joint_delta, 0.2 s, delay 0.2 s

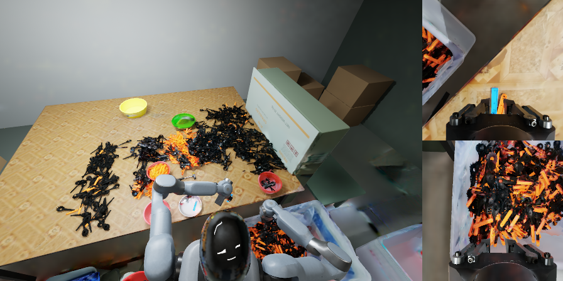R joints -28 28 -27 103 149 18 77, 368 -339 5, 3 -10 -99, -94 -34 1, 24. L joints -24 -74 77 -88 42 -32 54, 500 -71 88, 26 -15 -95, 48 87 0, 23. Camera -109 45 1310, 70 2 -71, 7 -100 3

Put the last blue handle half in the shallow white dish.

R500500500500500500500501 L491485515514489497490501
